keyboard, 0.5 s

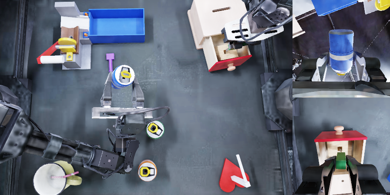R 257 623 269, -9 99 6, -98 -8 -18, 17. L -64 571 157, 0 -8 100, -94 -33 -2, 51. Camera 744, 0 98 18, 100 0 0

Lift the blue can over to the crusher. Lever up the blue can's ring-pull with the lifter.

R> a1 f8 w1 k1 l1 x17 L> x41
